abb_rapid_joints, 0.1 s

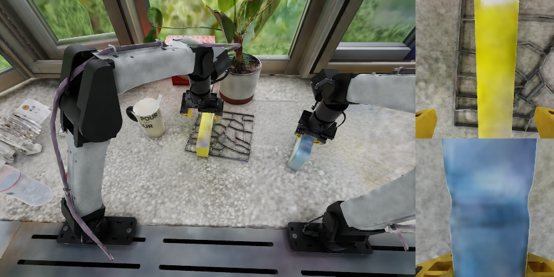R joints 1 89 56 -47 6 30, 295 -321 69, 18 -10 -98, -49 -87 0, 33. L joints -40 122 108 -68 -7 -36, 355 36 108, 19 0 -98, -7 -100 -1, 81. Camera -91 -2 560, 60 3 -80, 3 -100 -1
T_ROB_R: MoveAbsJ [0.9,88.8,56.0,-47.2,6.3,29.7], vmax, fine, tool0;
T_ROB_R: g_MoveTo 33.0;
T_ROB_L: MoveAbsJ [-40.4,122.3,108.1,-67.5,-6.7,-35.5], vmax, fine, tool0;
T_ROB_L: g_MoveTo 80.6;

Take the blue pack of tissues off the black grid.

T_ROB_R: g_MoveTo 26.3;
T_ROB_L: MoveAbsJ [-40.7,123.0,110.0,-67.5,-6.6,-35.7], vmax, fine, tool0;
T_ROB_L: g_MoveTo 80.5;
